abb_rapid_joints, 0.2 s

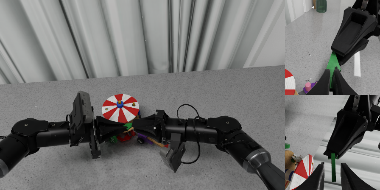R joints 12 79 -55 -90 -55 -25, 294 -50 197, 35 91 -23, -3 26 97, 19. L joints -20 88 -66 -84 57 101, 299 0 192, 18 -95 -26, -98 -18 0, 3. Camera 2 -30 654, 66 -7 -75, -10 -99 0
T_ROB_R: MoveAbsJ [12.4,79.2,-55.1,-90.3,-55.2,-25.5], vmax, fine, tool0;
T_ROB_R: g_MoveTo 19.3;
T_ROB_L: MoveAbsJ [-20.3,88.2,-66.0,-84.5,57.4,101.4], vmax, fine, tool0;
T_ROB_L: g_MoveTo 3.3;

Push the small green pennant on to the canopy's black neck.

T_ROB_R: MoveAbsJ [13.7,81.1,-56.7,-89.1,-53.8,-27.0], vmax, fine, tool0;
T_ROB_R: g_MoveTo 18.5;
T_ROB_L: g_MoveTo 0.0;
